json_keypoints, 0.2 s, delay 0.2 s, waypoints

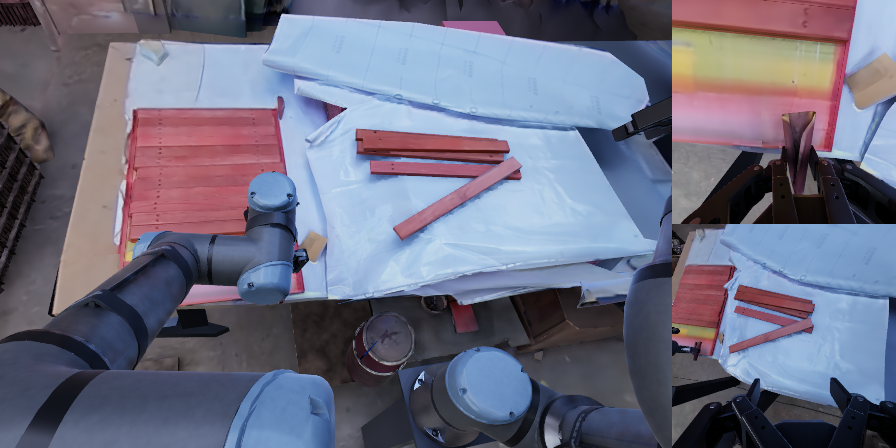R 309 -540 439, 31 23 -92, 15 -97 -19, 88. L 303 58 59, -1 0 -100, 10 -99 0, 29. Camera -74 85 870, 52 -19 -83, -18 -98 11
{"right": {"points": [271.1, -568.1, 549.7, 300.3, -487.9, 449.7, 316.8, -592.2, 428.8]}, "left": {"points": [304.3, 58.6, 178.9, 305.9, 33.7, 59.0, 300.8, 82.9, 58.9]}}

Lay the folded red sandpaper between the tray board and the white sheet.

{"right": {"points": [271.4, -569.1, 549.7, 300.3, -488.4, 449.9, 317.0, -592.5, 428.6]}, "left": {"points": [305.9, 57.5, 186.9, 306.4, 47.8, 66.9, 304.3, 68.1, 67.0]}}
